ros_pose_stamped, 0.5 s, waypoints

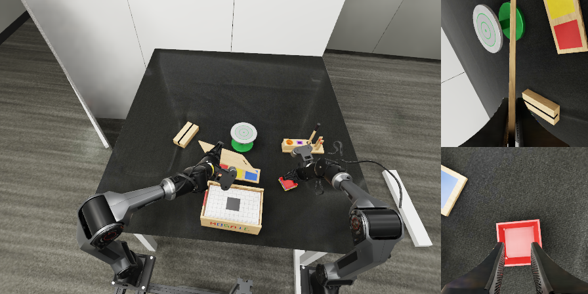R 370 -253 99, 37 22 -90, 36 -93 -8, 24. L 347 65 227, 74 -17 -65, -54 42 -73, 4. Camera -137 33 999, 57 2 -82, 6 -100 2
right_pose: {position: {x: 0.3704, y: -0.2535, z: 0.0990}, orientation: {x: -0.960, y: -0.170, z: -0.208, w: 0.078}}
right_gripper: {position: 0.0240}
left_pose: {position: {x: 0.3474, y: 0.0654, z: 0.2271}, orientation: {x: -0.457, y: 0.785, z: -0.288, w: 0.303}}
left_gripper: {position: 0.0039}

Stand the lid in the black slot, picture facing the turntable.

right_pose: {position: {x: 0.3723, y: -0.2513, z: 0.0790}, orientation: {x: -0.951, y: -0.212, z: -0.219, w: 0.049}}
right_gripper: {position: 0.0234}
left_pose: {position: {x: 0.3705, y: 0.1869, z: 0.2071}, orientation: {x: -0.717, y: 0.640, z: -0.187, w: 0.203}}
left_gripper: {position: 0.0000}
